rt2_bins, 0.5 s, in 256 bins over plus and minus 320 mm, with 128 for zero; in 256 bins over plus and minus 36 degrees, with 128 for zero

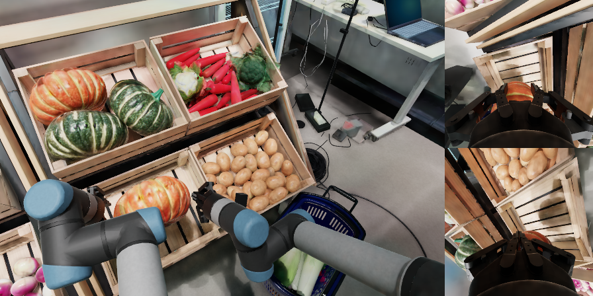R 400 261 735, 62 58 -53, -69 8 -72, 1. L 294 501 766, 39 5 -92, 87 32 39, 55. Camera -70 142 1459, 69 6 -73, 8 -100 0

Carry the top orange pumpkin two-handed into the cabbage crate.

0 125 128 118 124 130 128 255 125 128 116 124 131 129 90
